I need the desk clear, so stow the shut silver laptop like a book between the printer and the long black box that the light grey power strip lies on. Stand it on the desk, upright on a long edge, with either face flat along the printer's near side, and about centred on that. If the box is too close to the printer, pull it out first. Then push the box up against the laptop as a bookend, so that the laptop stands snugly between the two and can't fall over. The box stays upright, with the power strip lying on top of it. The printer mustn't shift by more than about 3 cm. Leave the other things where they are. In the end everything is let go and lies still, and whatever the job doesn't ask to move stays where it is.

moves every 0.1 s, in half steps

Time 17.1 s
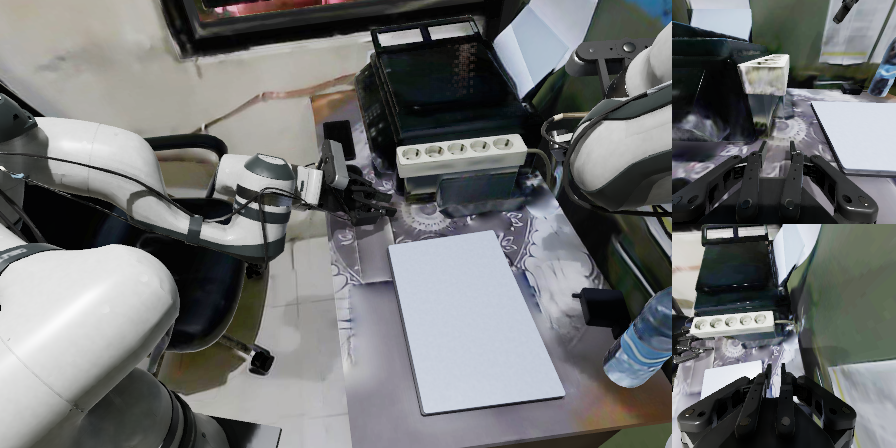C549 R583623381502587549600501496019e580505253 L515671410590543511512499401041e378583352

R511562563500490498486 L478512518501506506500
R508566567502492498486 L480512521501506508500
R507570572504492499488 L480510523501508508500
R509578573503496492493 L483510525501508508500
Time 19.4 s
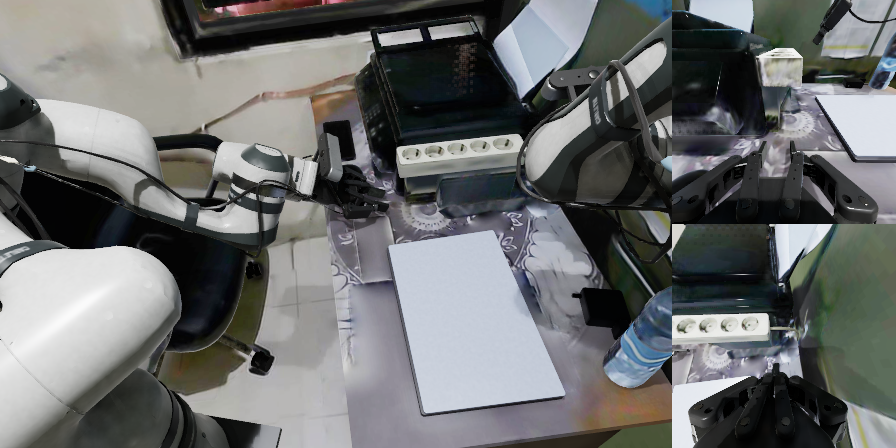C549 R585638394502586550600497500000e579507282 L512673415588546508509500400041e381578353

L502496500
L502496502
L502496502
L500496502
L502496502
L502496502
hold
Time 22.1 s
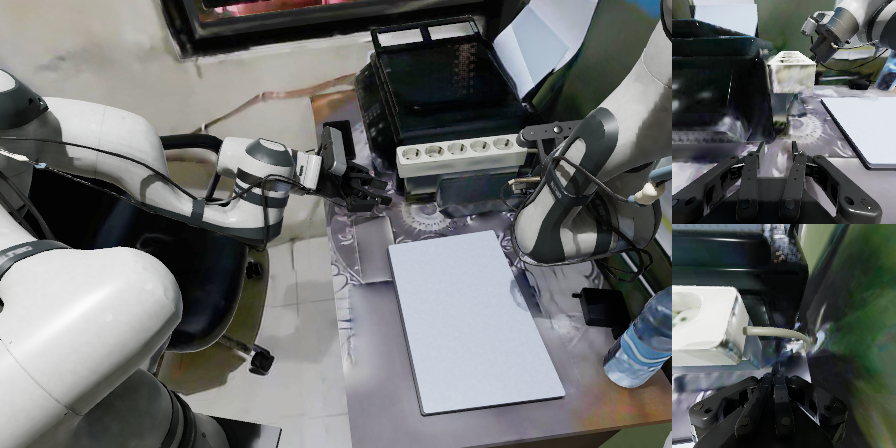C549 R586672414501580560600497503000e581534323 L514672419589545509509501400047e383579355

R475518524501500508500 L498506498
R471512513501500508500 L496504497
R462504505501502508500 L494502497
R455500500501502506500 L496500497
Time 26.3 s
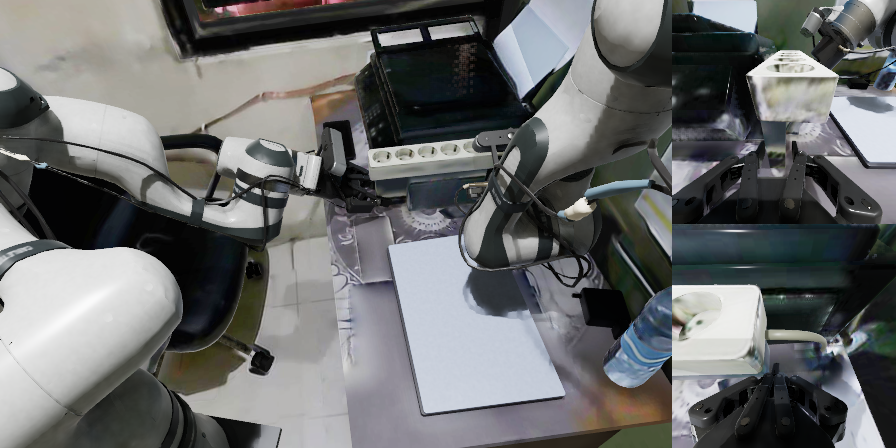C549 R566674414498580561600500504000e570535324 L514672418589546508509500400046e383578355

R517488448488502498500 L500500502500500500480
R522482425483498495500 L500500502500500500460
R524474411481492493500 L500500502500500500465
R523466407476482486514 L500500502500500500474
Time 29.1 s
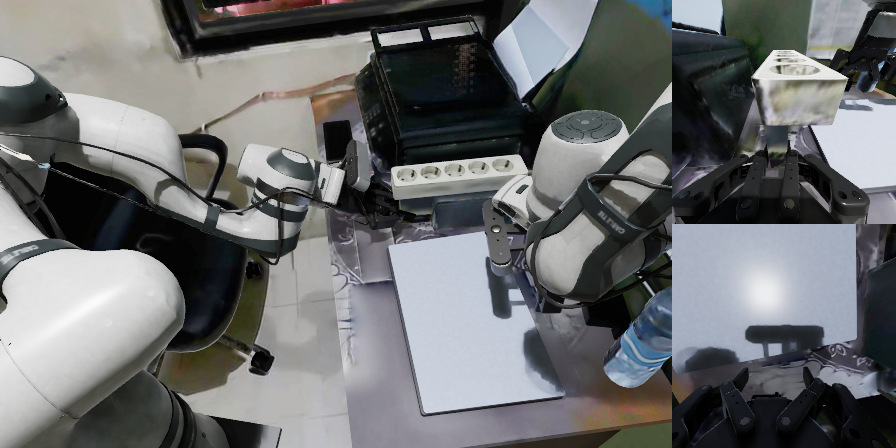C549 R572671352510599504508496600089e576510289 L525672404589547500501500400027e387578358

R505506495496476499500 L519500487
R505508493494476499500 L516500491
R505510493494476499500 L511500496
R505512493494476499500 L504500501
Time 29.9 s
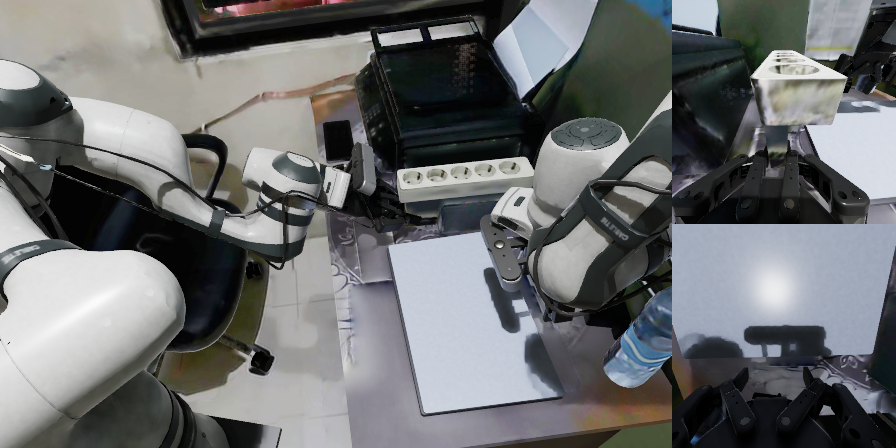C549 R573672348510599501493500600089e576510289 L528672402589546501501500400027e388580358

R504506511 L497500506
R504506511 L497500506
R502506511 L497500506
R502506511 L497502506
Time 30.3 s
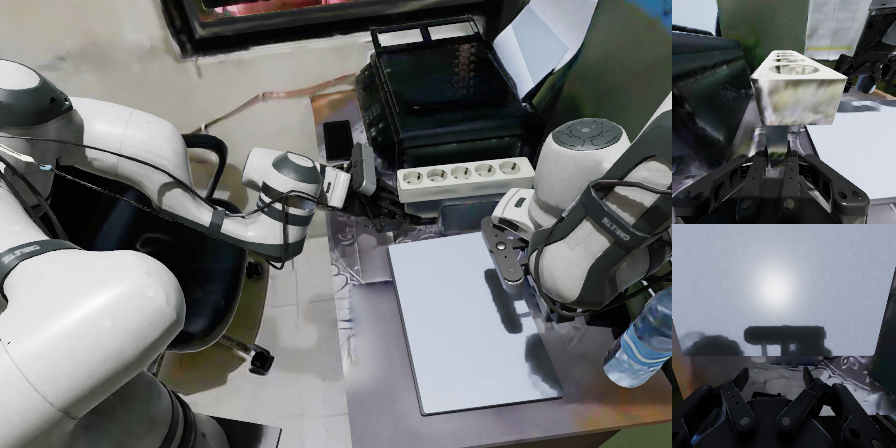C549 R573672348510599500491501600089e576510289 L528672402589546501501500400027e388580358

R500504512 L497502506
R500504512 L497502506
R498502510 L497502506
R499502506 L497502506
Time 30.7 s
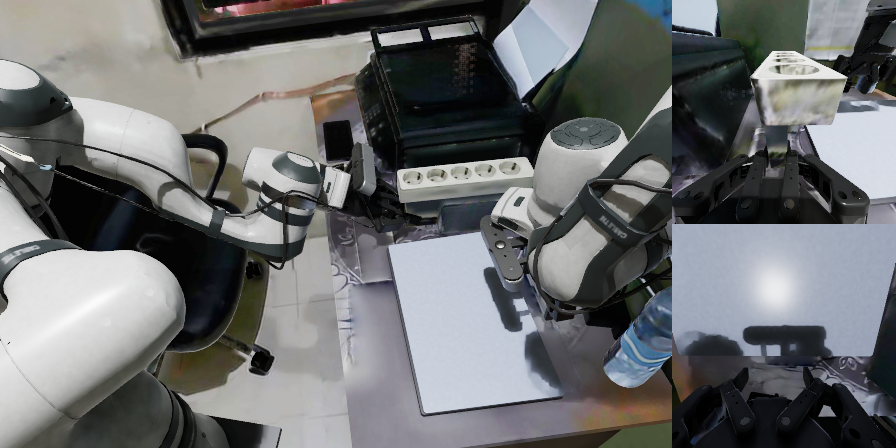C549 R573673349510599501490500600089e576510290 L528672402589546501500500400027e388580358

L497502506
L497502506
L497502506
L495502505
L495502505
L495502503
L495502503
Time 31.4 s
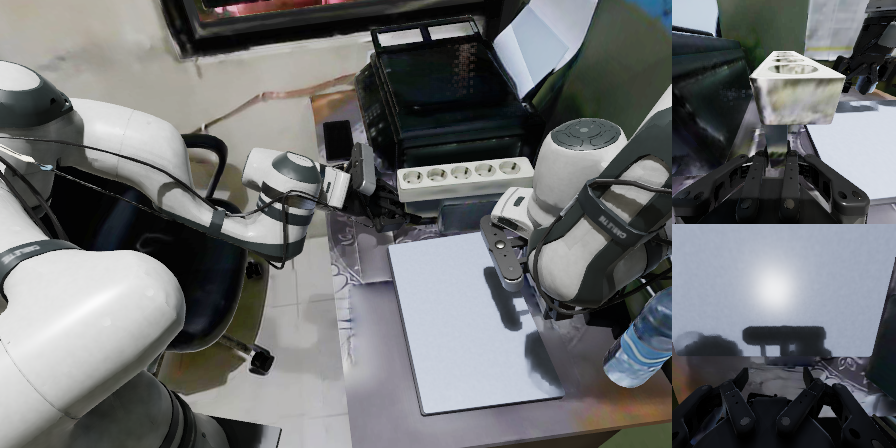C549 R573673350510599501490500600089e576510291 L528672402589545500500500400027e388580358

L495502503
L495500503
L495502503
L495502503500500500518
L496500501500500500518
L496500499500500500518
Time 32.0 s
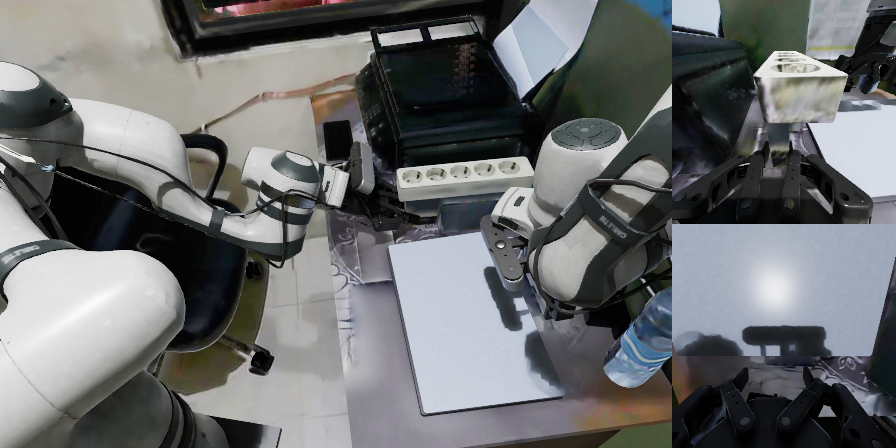C549 R573673350510599501490500600089e576510291 L527672404589546501501501400037e388580358

L501500494498500500512
L507500485
L509500481
L509500481
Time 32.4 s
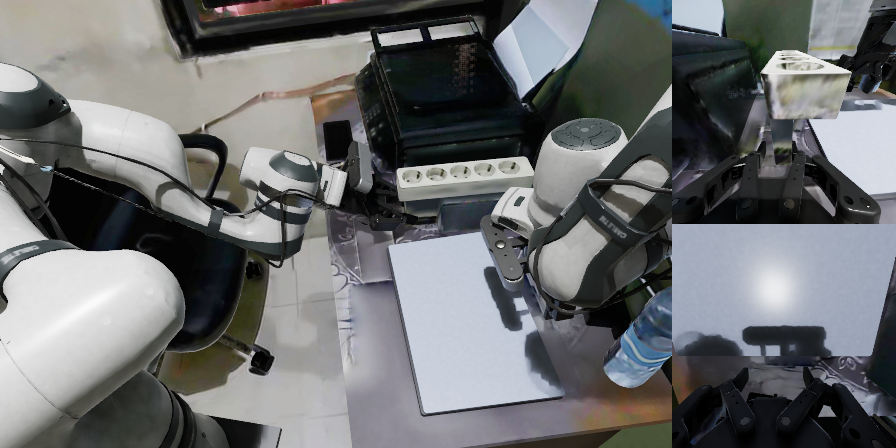C549 R573673350510599501490500600089e576510291 L527673405589545502502501400045e387581358

L507500485
L504500491
L503500496
hold
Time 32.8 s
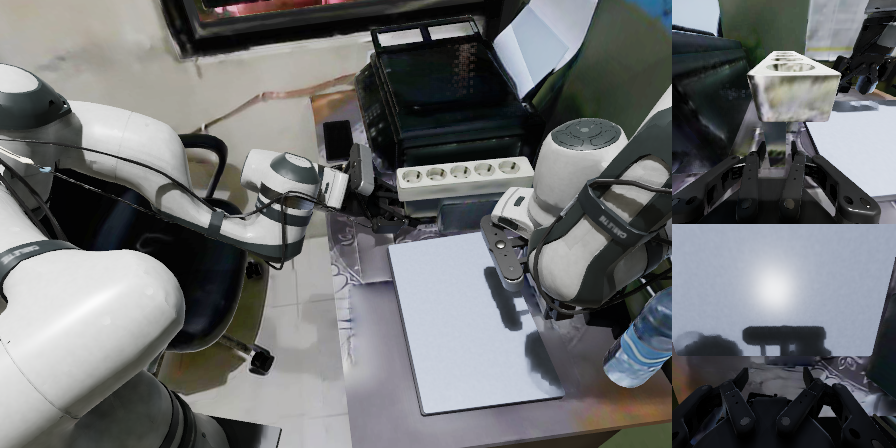C549 R573673350510599501490500600089e576510291 L528672402589545501501500400045e387581358

hold
L499500504500498502500
L501500506500494502500
L471496503
L441492500
L439490499
L419482487496496501500
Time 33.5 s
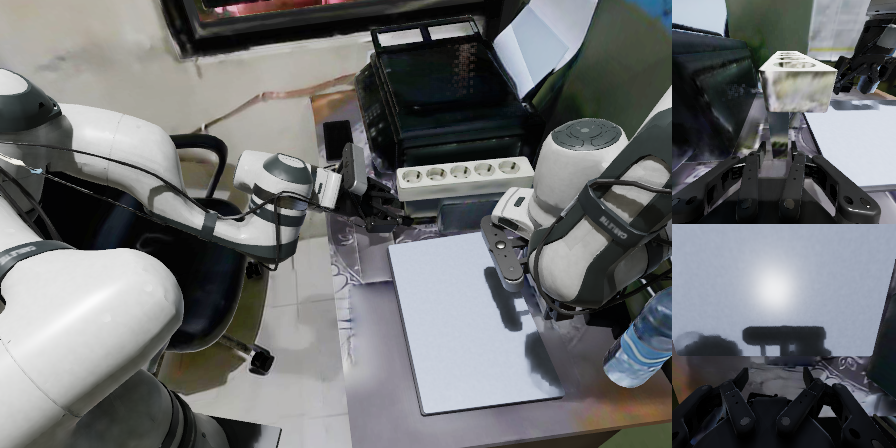C549 R573673350510599501490500600089e576510291 L523672403589545503504500400045e384580355

L409476476490500500500
L420474471490502500500
L416468460481502503500
L415462450471502503500
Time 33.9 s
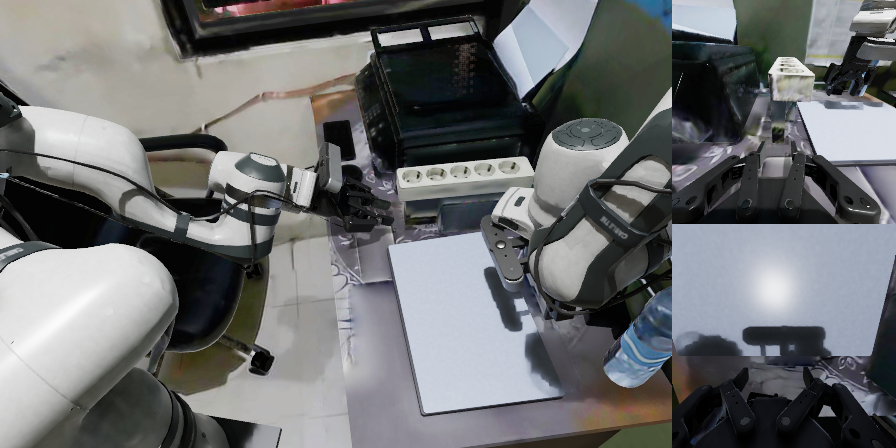C549 R573673349510599501490500600089e576510290 L513669401590543501504494400045e376576349

L418460445467502504500
L415456442463502503500
L411454439459500503500
L419454443461500503500
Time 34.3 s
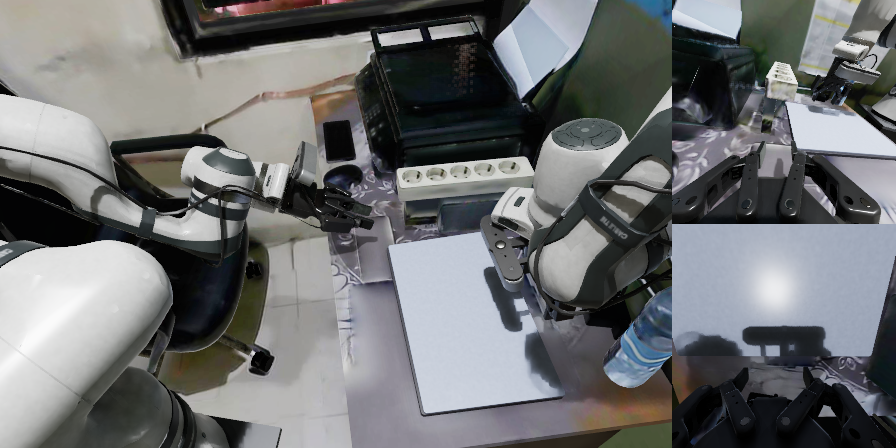C549 R573673349510599501490500600089e576510290 L502664394591541493502477403045e371566342

R500514500 L420456437459500503505
R500526498 L423458431455500504505
R500528498 L439466442463498503500e491432448
R494536497 L442474437459498503500e493440450
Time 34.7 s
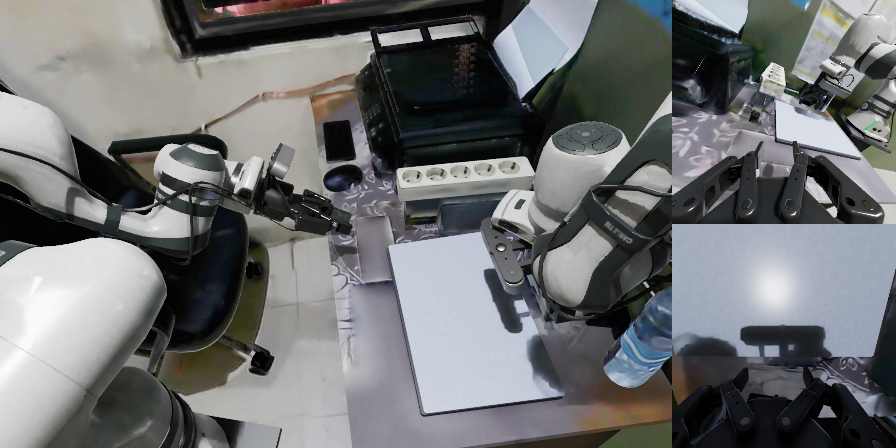C549 R573674349510599502490499599089e576511291 L493659386591538485502459409050e369557334

R490540498 L444480429455496502500
R478536500 L448486417449496501500
R469528501 L448494414445496500500
R457520502 L451498412445496500500
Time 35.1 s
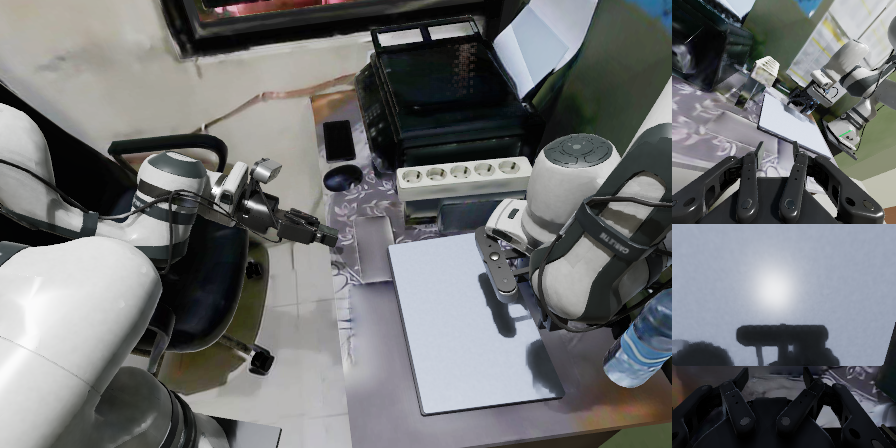C549 R570677347510600502490499599089e574512294 L486657375592532477501439421050e367553329

R450516505 L455500413443496500500
R444514506 L458498415443494500505e495478473
R432516504 L460496416443494500505e493482472
R429516501 L460496416445494500506
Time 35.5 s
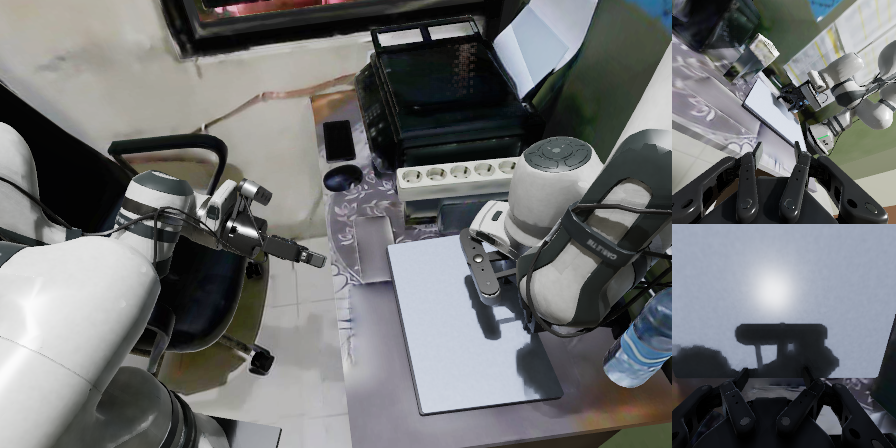C549 R565677347510599502490499599089e572512294 L482658364592525471502421438055e366551327

R433516502498502502500 L458496415445494498500
R439516501 L464506418445496498500
R441516502496504501500 L471512422445496498500
R439516501496504501500 L487526427445496498500
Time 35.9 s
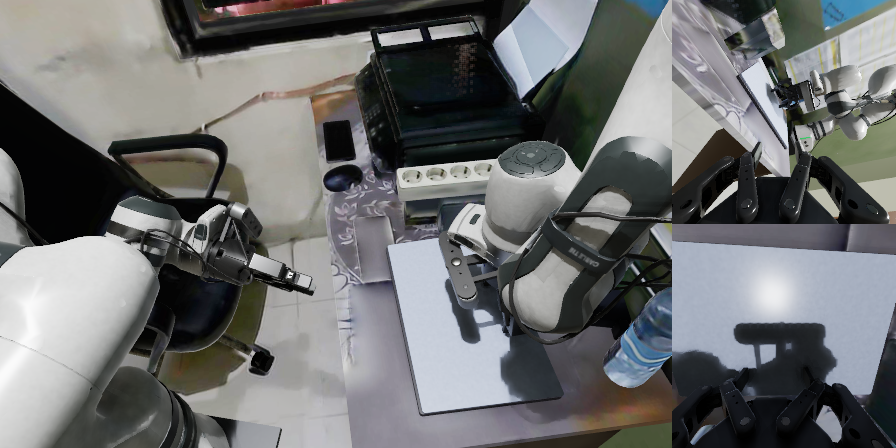C549 R556677347508600503489498599089e570512294 L477660353594515468501408462057e364552324

R437518501494504499500 L500540431445498498500
R437518501494504499500 L517552438446498496500e486580534
R437518501494504499500 L528562446446498494500e483602540
R500500500500500500500 L500500500500500500500
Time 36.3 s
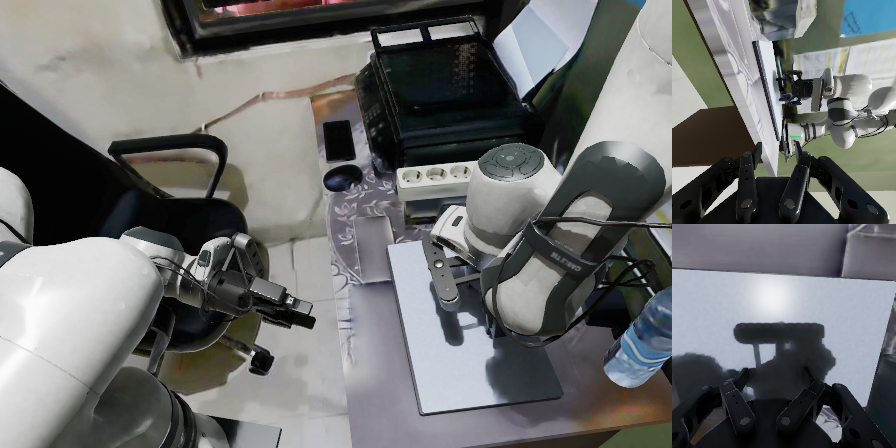C549 R549676346507600504488497599089e568512294 L477667341594506467502401488057e363558328

R500500500 L500500500500500500500
R510500502 L492490509506500503500
R506500501 L490496500
L492498497
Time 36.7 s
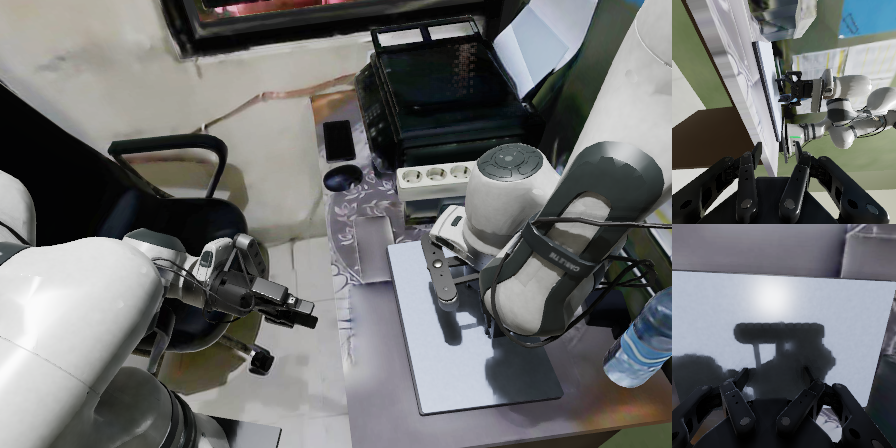C549 R549676346507600504489497599089e568512293 L477666342594506467502401487057e362560328

L494496497e508482501
L494496497e508482501
R512488502496500497500 L497506491493500503500
R521476506492504497500 L502514488487500502500
R552476507492504497500 L507520485484500499500
R575478511494502497500 L511524486482500499500
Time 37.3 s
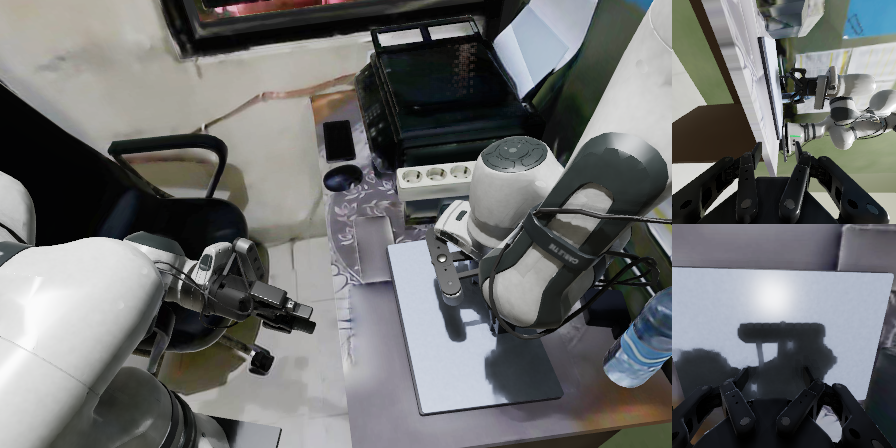C549 R552674347508600503491498600089e569512292 L476668340594506466504400492057e363560328

R584484509 L514522490484498497500
R595494505 L516522499487498496500
R599498502 L517524505489496494500
R593500502 L517524507491496494500e490554512
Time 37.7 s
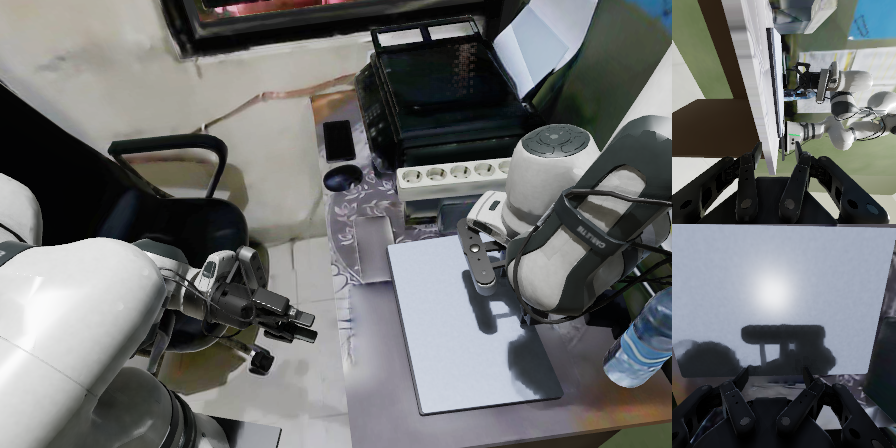C549 R565673349509600502492499600089e574511291 L477671338594505466504400497057e363563330

R584512505 L517528509493496495500e490556510
R576524506 L517532509495498495500
R554534506 L515530509
R536544504 L513526506
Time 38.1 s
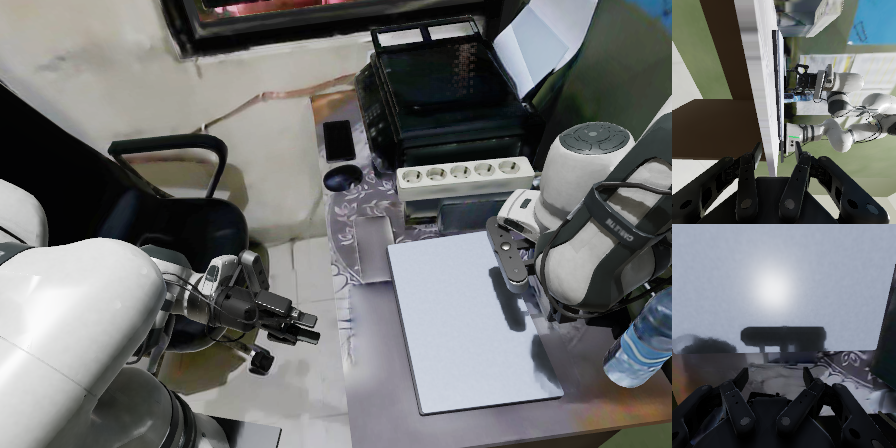C549 R576675349510600502493499600089e577511292 L478673339594502467502400499057e362567331

R518542503498494502500 L511520504
R508534503 L509516504
R493526507 L508514501e492528499
R482518511 L506512501e491526496
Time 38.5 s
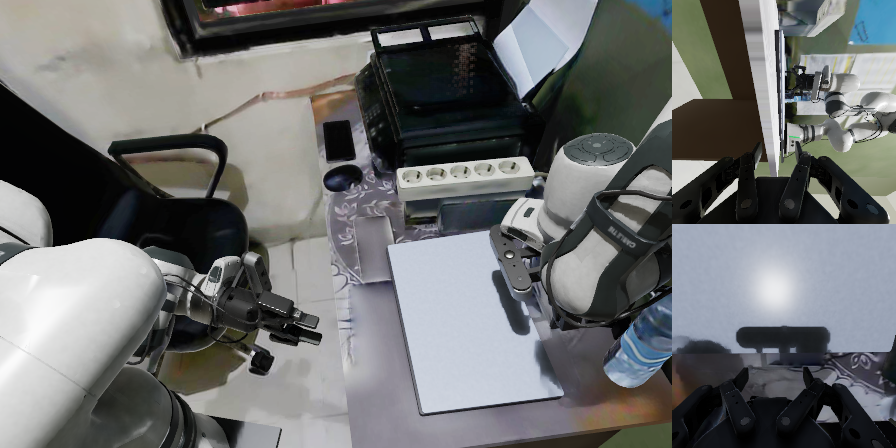C549 R576678348509600501491500600089e577513295 L478674339594502466502400499057e362569331

R470514511 L506508503
R455514510 L505504505
R440512507
R430512506
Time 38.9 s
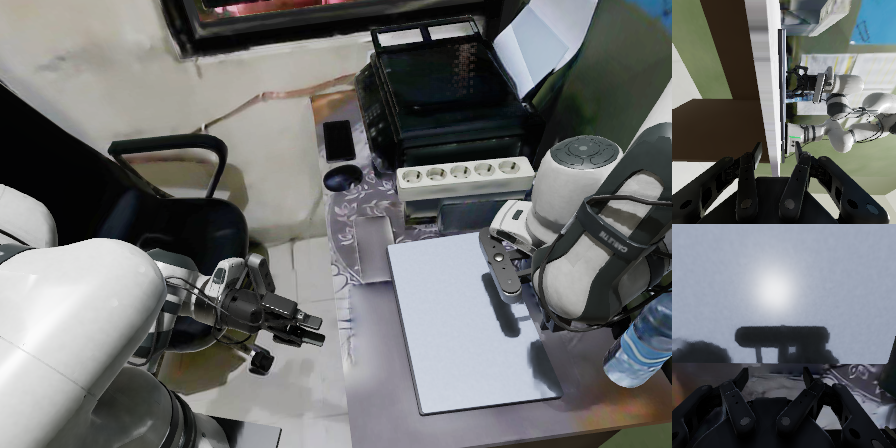C549 R571678347509600501490499599089e575513295 L479676339594501466501400500057e361572331

R424512505 L496496501
R420512504 L496494501
R413514501498502502500 L496494499
R405516495 L498494500
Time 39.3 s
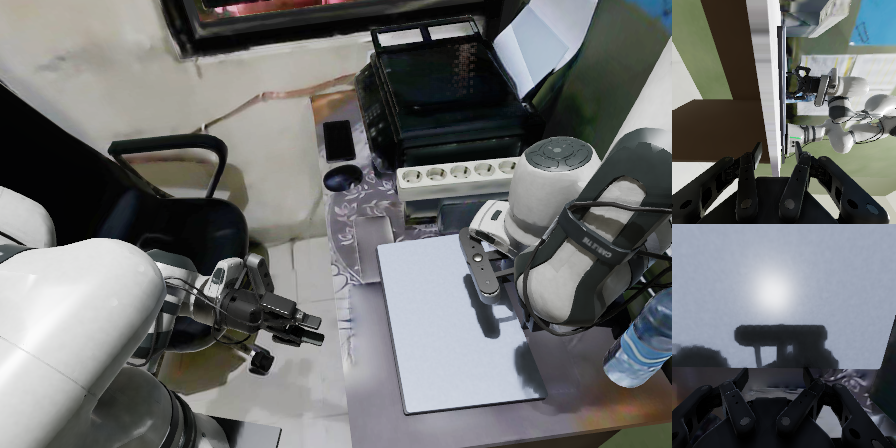C549 R564677348508600503489498599089e572512295 L479676339594501467501400500057e361572331

R404516493 L500494498e492500488
R500500500500500500500 L500500500
R500500500
R518502499
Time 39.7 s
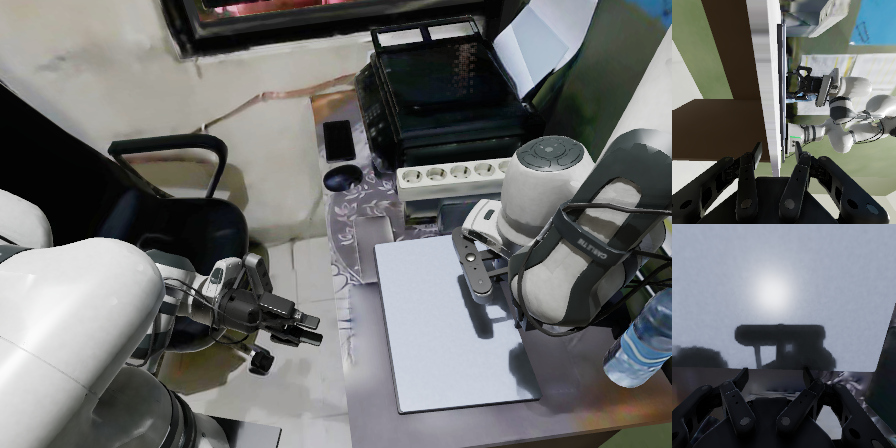C549 R562676348508600503488498599089e572512294 L478676339594502467502400500057e360572330

R516504501
R512502500 L504500501
R508502501
R506502501
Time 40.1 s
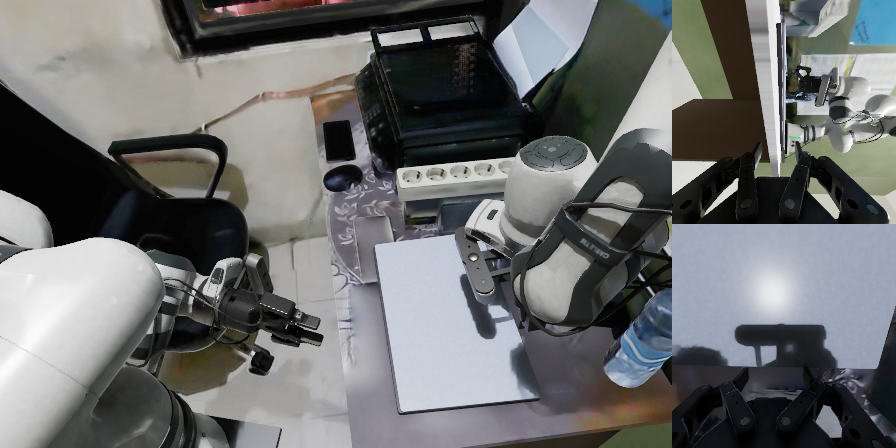C549 R563677348509600503489498599089e572512294 L479675339594501466501400500057e360572330

R506502501
R506502501
R506502501
R506502501
hold
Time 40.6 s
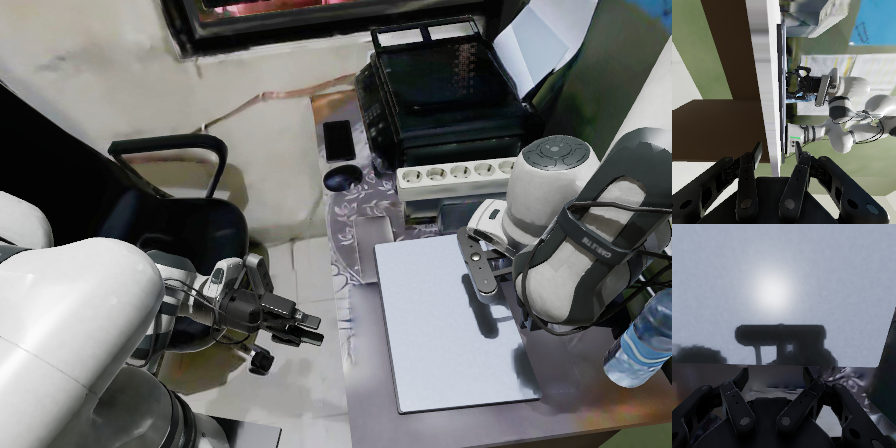C549 R564677348509600503489498599089e572512294 L479676339594501467501400500057e360573330

hold
hold
R496502499
R496502499
R502506502496504509500
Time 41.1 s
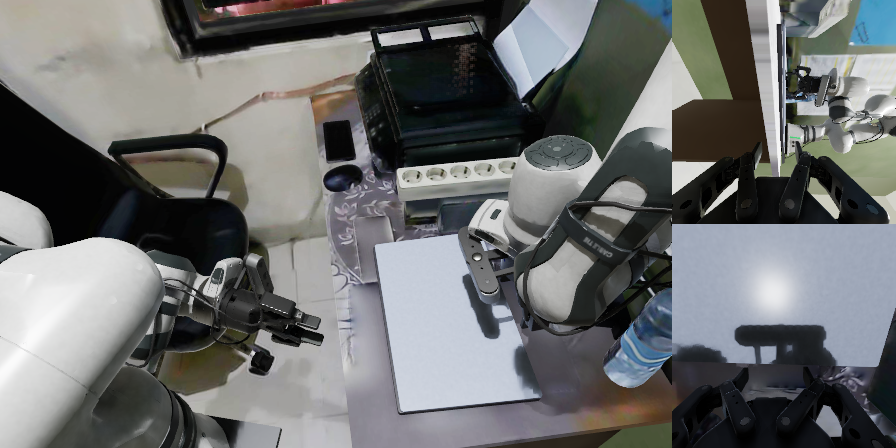C549 R564677348508600503488498599089e573512295 L479676339594501467501400500057e360573329

R507510507493506519500
R513518508493508517500
R515526507496506511500
R506528503497504506500
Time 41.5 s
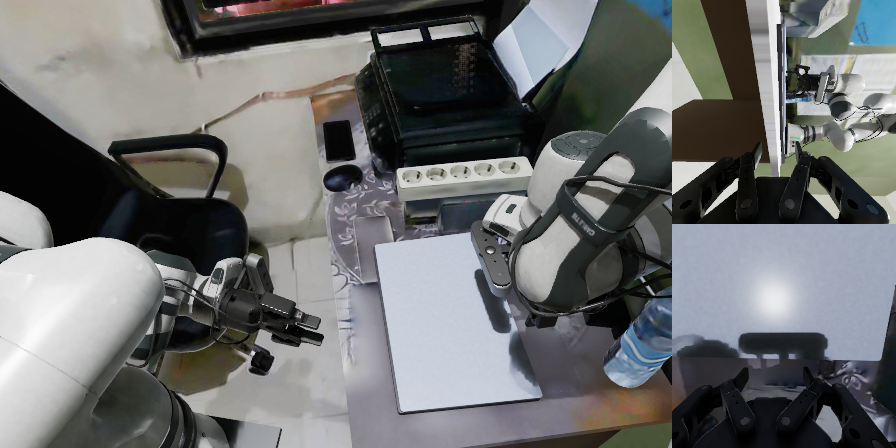C549 R567678349501600501491499600089e577513296 L479676339594501467501400500057e360573329

R492526501
R479520502
R473514505
R466510506
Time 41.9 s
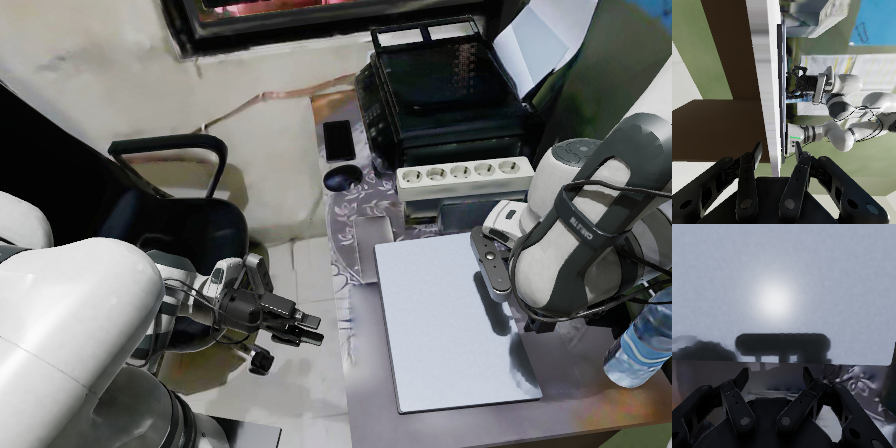C549 R565680348500600500490500599089e577514298 L479676339594502467501400500057e360573329

R460508507
R464508508
R462508507500506500500
R462508505500506500500
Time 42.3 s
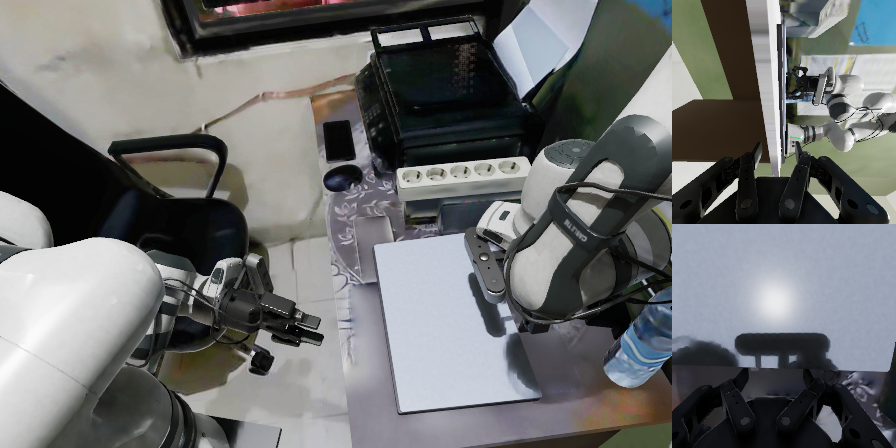C549 R563680348500600500489500599089e576514298 L479676339594502467501400500057e360573329

R459508505
R457508504
R455508504
R457508504
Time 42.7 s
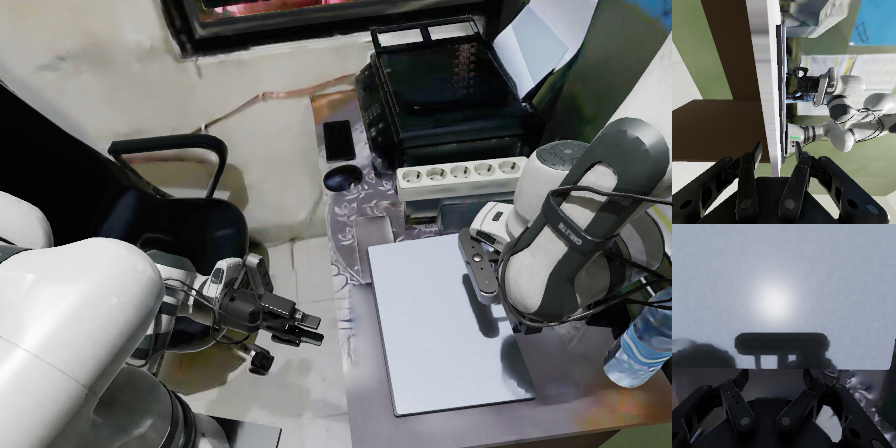C549 R560680348500600501489499599089e575514298 L479676339594502467501400500057e360573329

R460510505
R465510504
R471510505498506500500
R475510506498506500500
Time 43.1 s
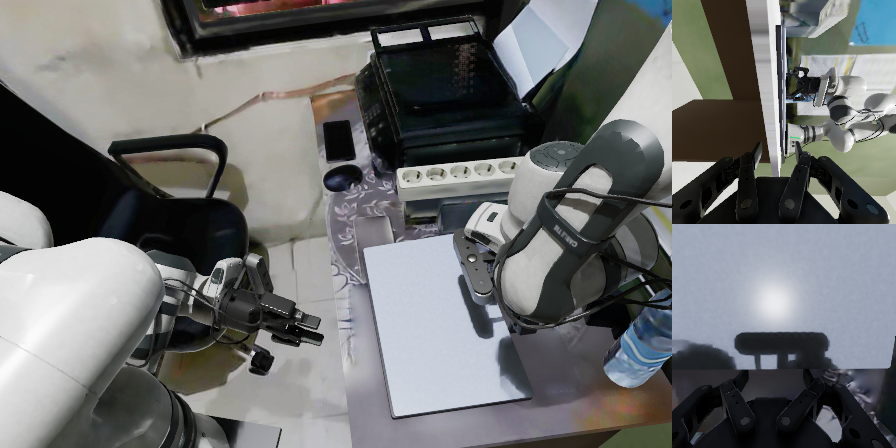C549 R559680348500600501489499599089e574514298 L479676339594502467501400500057e360573329

R475510506
R475510506
R479508504
R483508505
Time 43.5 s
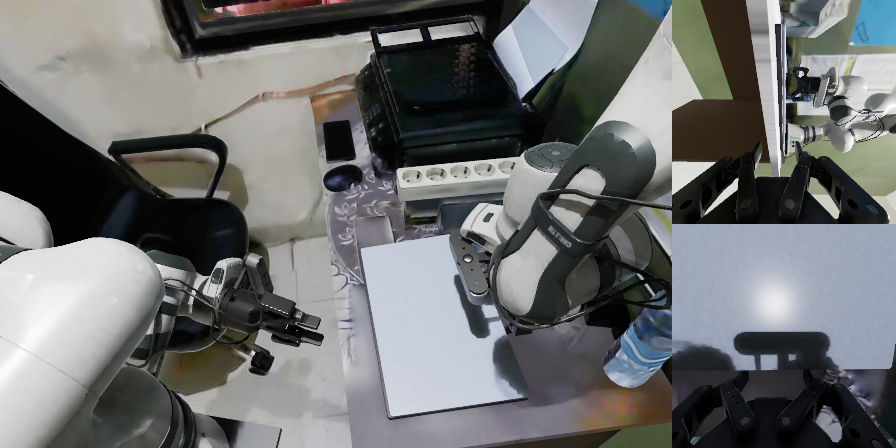C549 R557680348500600501490499599089e573515299 L479676339594502467501400500057e360573329

R487506504
R493504503
hold
hold
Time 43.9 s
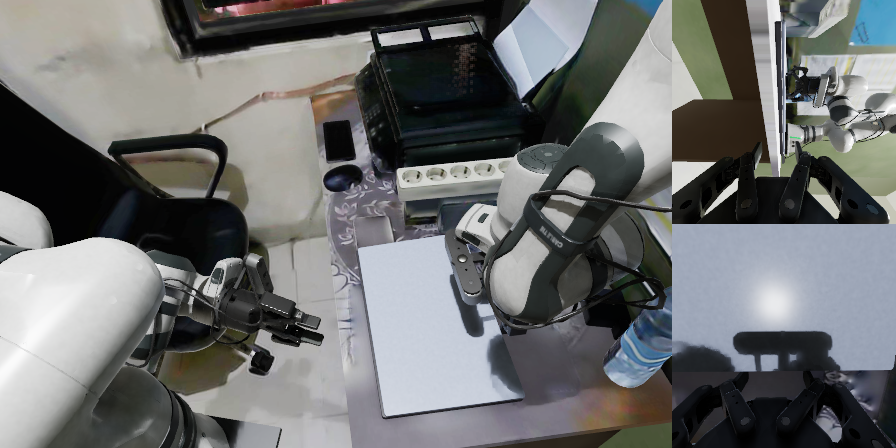C549 R556681348500600500491500600089e572515300 L479676339594502467501400500057e360573329

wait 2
R490498500
R480498500
R468498498
R462498497
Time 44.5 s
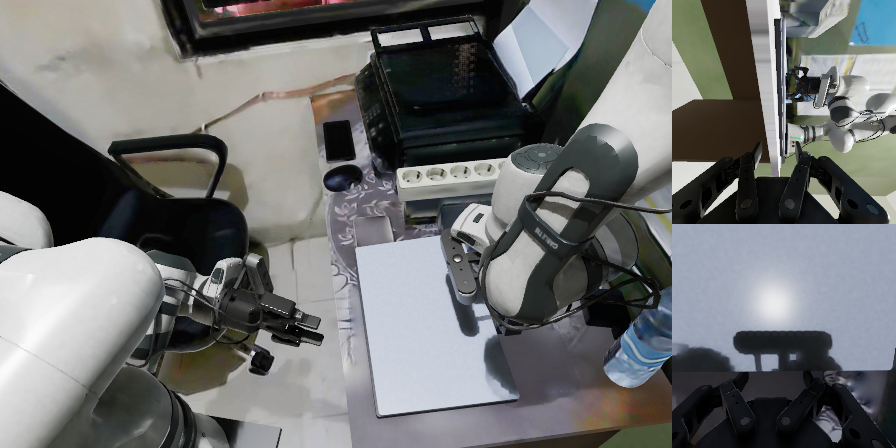C549 R554681348500600500491500600089e571515300 L479676339594502467501400500057e360573329

R462498495
R463498493
R463498493
R463498493
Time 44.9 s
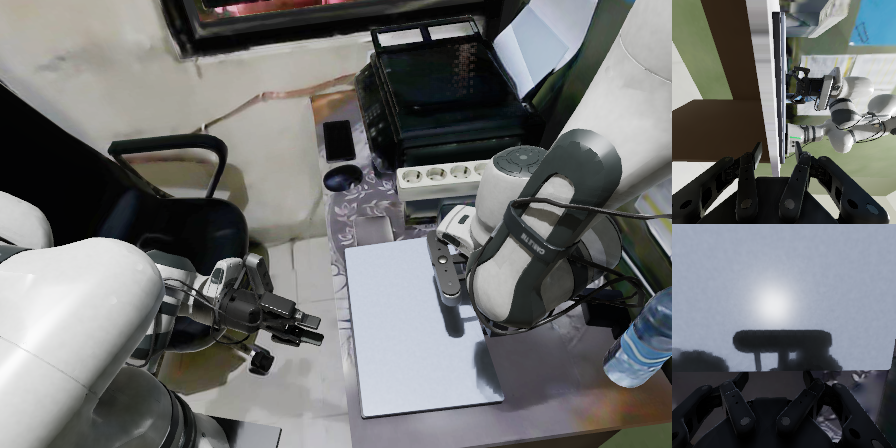C549 R548681348500600501492499600089e569515300 L479676339594502467501400500057e360573329

R463498493
R463498491
R463498491
R461498491
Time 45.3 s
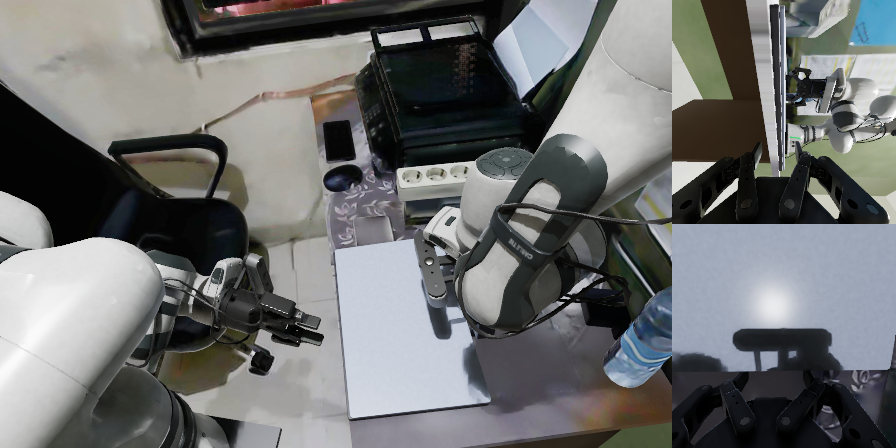C549 R543681347500600501492499600089e566516300 L479676339594502467501400500057e360573329

R461500491
R459500493
R459500493
R459498493
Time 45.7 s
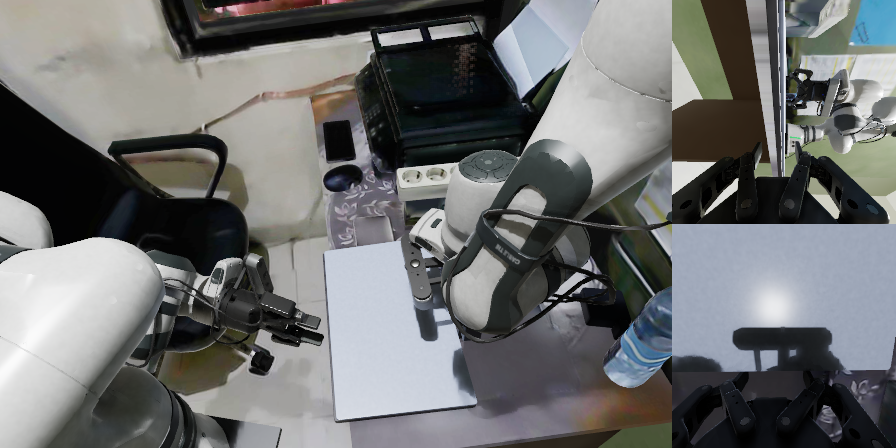C549 R537681347500600501492499600089e564516299 L479676339594502467501400500057e360573329

R471498493
R473500493
R477500494
R477498494
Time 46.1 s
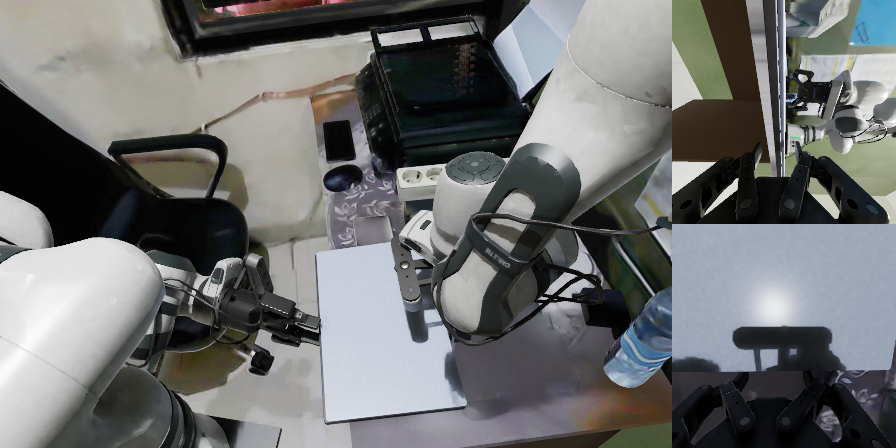C549 R534681346500600501492499600089e563516299 L479676339594502467501400500057e360573330

R475498493
R472498495
R472498495
R476498496
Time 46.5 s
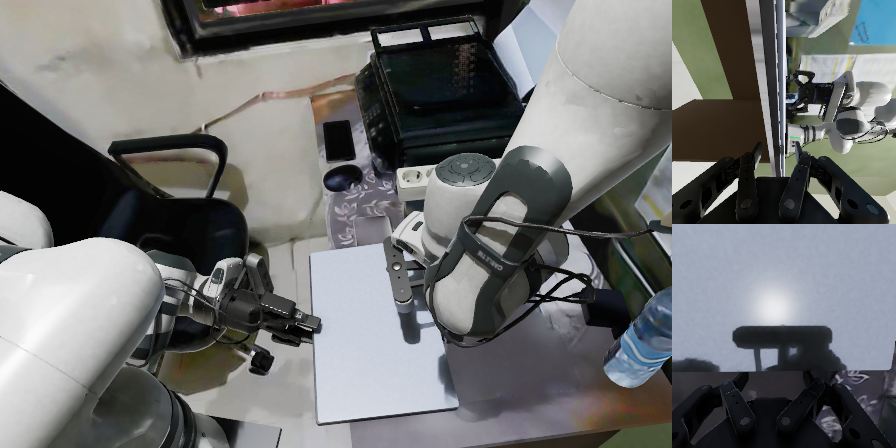C549 R531681346500600501492499600089e561517299 L479676339594502467501400500057e360573330

R483498495
R489498496
R494498497
R494498497
R496498497
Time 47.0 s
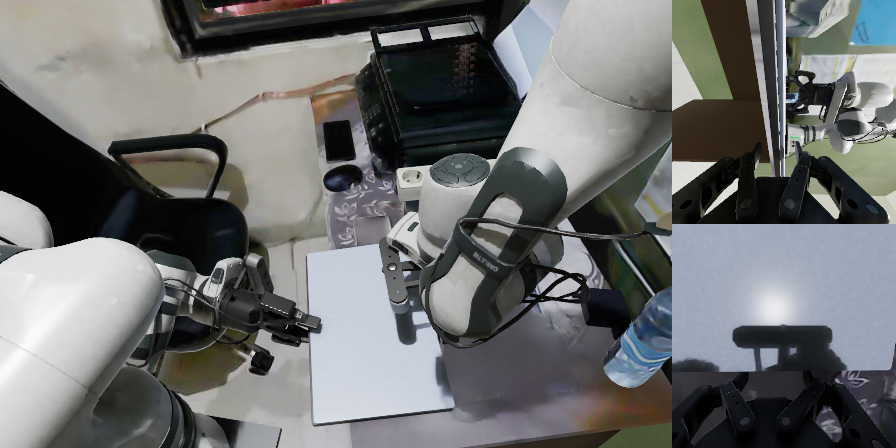C549 R529681346500600501492499600089e561517299 L479676339594502467502400500057e360573330

R496498497
hold
hold
hold
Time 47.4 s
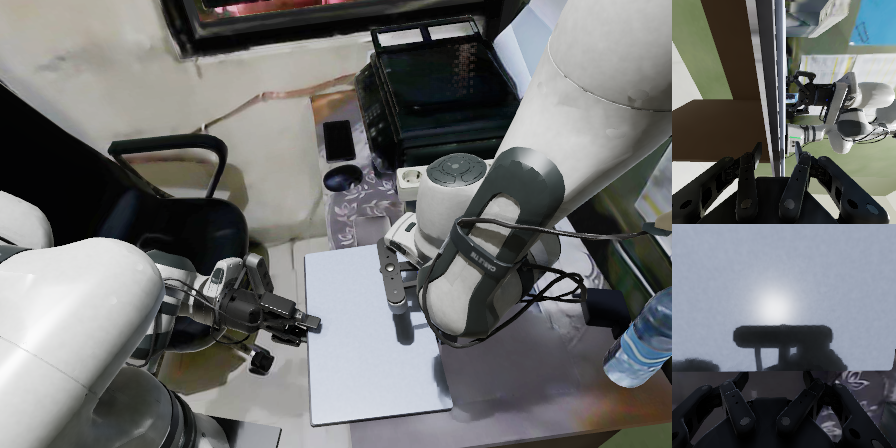C549 R529681345500600500492500600089e561517299 L479676339594502467502400500057e360573330

hold
R504500501
R504500501
R520478512 L502500502500500498470
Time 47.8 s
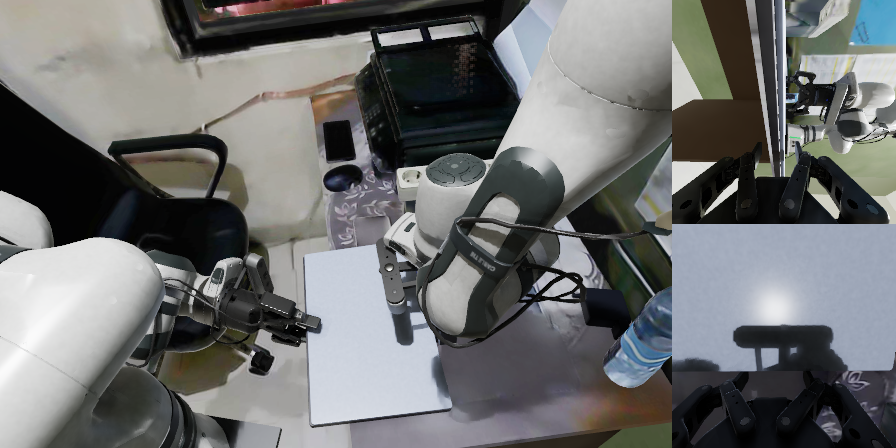C549 R528681345500600500492500600089e561516299 L479676339594502467502400500056e360573330

R535454522 L505498505499498496470
R547432533500510500500 L505498505499498496460
R556414539502518500500 L505498505499498496460
R558406537504532501500 L505498505498498498464
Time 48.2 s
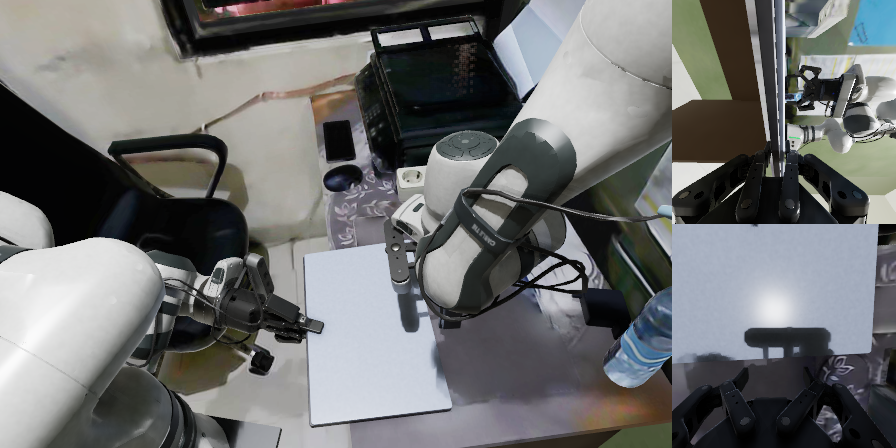C549 R532674350499600499499501600089e565514295 L479675340594501467501400500022e360573330

R555404532506540501500 L503498505500498498474
R552406528506546501500 L503500505500498498483
R551408523506552499500 L504500503500498498483
R551410521504554499500 L506482503498498510483
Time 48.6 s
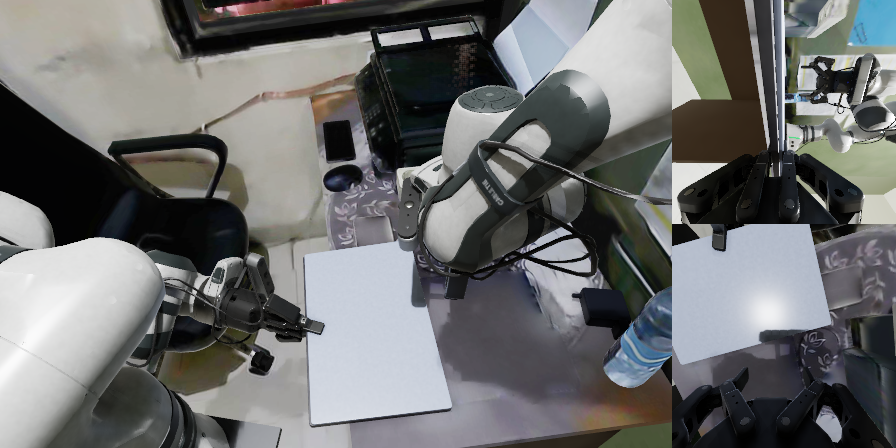C549 R536662356498600502521499598089e569509285 L479675340594500467500400500017e360573330

R553412522504556501500 L508464503498498522490
R555410524504558501500 L511446504496498532490e517390473
R554410526506558501500 L512426500497498540490e529356465
R557406522506558501500 L509414494494498544490
